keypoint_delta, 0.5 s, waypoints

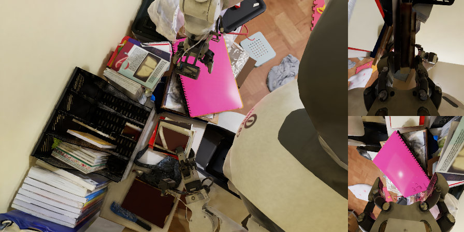R 67 755 297, -2 93 -36, -91 13 38, 120. L 30 822 11, -29 18 94, -40 -91 5, 46. Camera 987, 0 99 16, 100 0 0

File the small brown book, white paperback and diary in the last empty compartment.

R499500500498499501507501497 L457450521465506477459449501
